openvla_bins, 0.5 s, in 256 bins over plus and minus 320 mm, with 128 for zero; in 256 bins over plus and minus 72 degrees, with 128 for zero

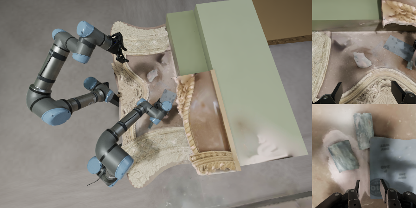R 76 70 1171, -1 19 98, 42 -89 17, 40. L -203 -340 853, 48 8 87, 18 97 -18, 87. Camera 1191, 1 -19 -98

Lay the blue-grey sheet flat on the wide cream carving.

128 128 128 128 128 128 116 128 128 128 128 128 128 253
